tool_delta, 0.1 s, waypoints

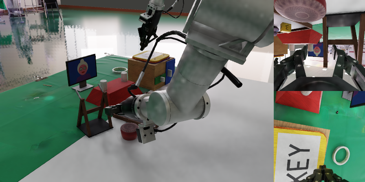R 32 320 1293, -25 92 31, -81 -37 46, 0. L -78 409 781, -44 42 79, -87 0 -49, 57. Camera 501, 0 40 91, 100 0 0

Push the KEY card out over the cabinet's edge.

R500503508498508517500 L501522507499499501501
